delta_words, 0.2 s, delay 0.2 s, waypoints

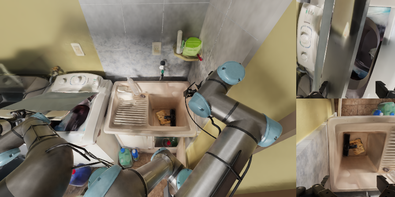R 249 500 446, -2 89 47, -100 -4 3, 88. L -712 614 370, -19 75 64, 20 66 -72, 87. Camera 1354, -2 75 66, 100 2 0

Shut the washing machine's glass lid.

R open 1 L down 137 near 50 tipnear 2 tipright 1 open 1
